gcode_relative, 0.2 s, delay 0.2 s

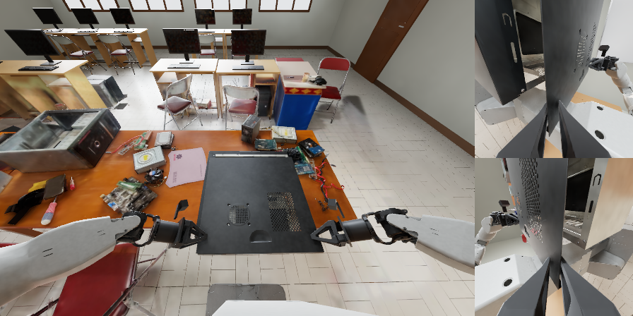R 291 -196 235, -2 84 -55, -1 -55 -84, 16. L 287 175 234, 1 -84 -54, 3 -54 84, 17. Base. Head 0 50. Camera 158 62 784, 65 0 -76, 1 -100 0

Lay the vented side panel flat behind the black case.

T1 G91 G1 X26.8 Y1.2 Z-0.9 A0.1 B-0.7 C-0.7 S9.8
T2 G91 G1 X30.4 Y1.3 Z-0.1 A0.0 B-1.0 C0.1 S10.6
